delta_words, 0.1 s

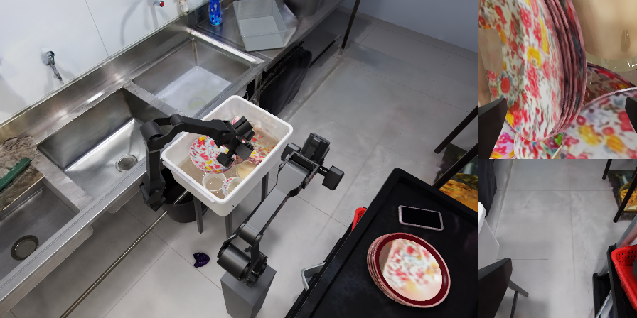R 251 778 530, 46 65 60, 79 0 -61, 86. L 8 1019 758, 28 90 34, -62 44 -65, 86. Camera 1062, 0 82 57, 100 0 0

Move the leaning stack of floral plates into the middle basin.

R tipaway 0 L right 1 down 4 tipaway 0 close 39
